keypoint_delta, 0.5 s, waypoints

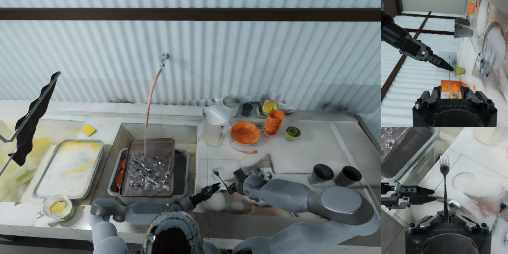R 191 1095 481, -24 89 39, 86 1 51, 8. L 142 1100 494, 86 1 52, 3 100 -7, 40. Camera 1296, -1 76 65, 100 2 0

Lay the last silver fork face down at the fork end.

R546552526526500517516500501 L399495435490502516483495524
